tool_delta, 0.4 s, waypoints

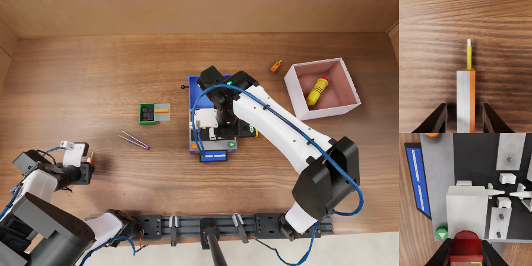R 75 665 226, 1 100 -2, -3 2 100, 25. L -383 771 120, 3 94 33, 100 -1 -4, 30. Camera 787, 0 95 31, 100 0 0

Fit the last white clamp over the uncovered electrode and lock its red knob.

R502502502498501500488 L500500500500500500501
